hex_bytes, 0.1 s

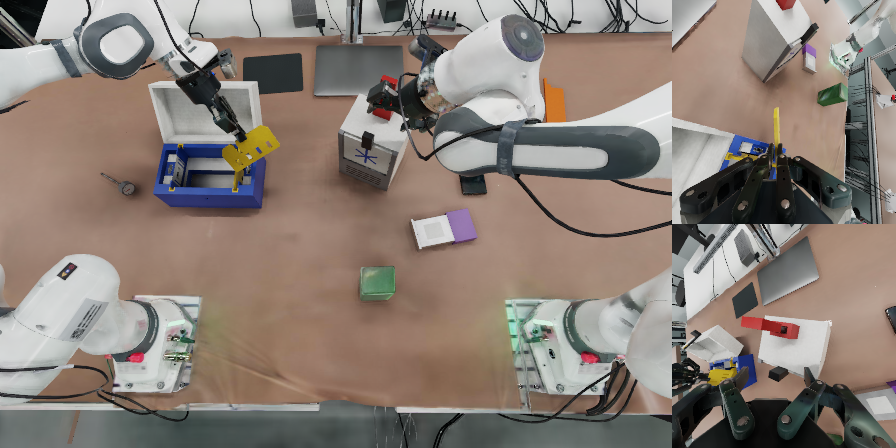R 98 648 463, -40 88 26, 86 46 -21, 85. L -252 701 461, 41 83 -36, 27 -50 -82, 6. Camera 933, -2 95 31, 100 2 0

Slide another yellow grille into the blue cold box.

8628A08007DD7E78070007BE7F97F78147CA883FF1
